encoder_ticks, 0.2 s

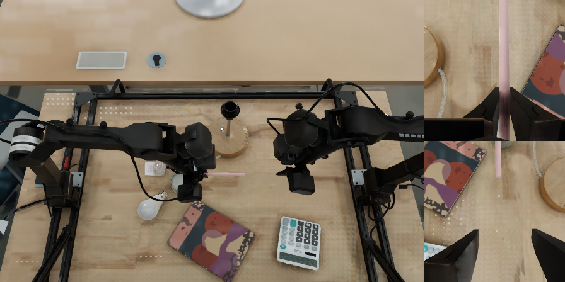R joints -3 75 74 -62 -1 -3, 22 -157 228, 1 47 -88, 100 -2 0, 44. L joints 4 99 81 -44 2 4, 22 39 162, 0 -48 -88, -100 1 0, 7. Camera -297 20 1031, 43 0 -90, -1 -100 0
2015,2906,2893,1344,2038,2011,44,2090,3173,2967,1545,2070,2094,7

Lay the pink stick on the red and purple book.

2010,2853,2868,1313,2032,2002,45,2090,3173,2967,1545,2071,2094,0
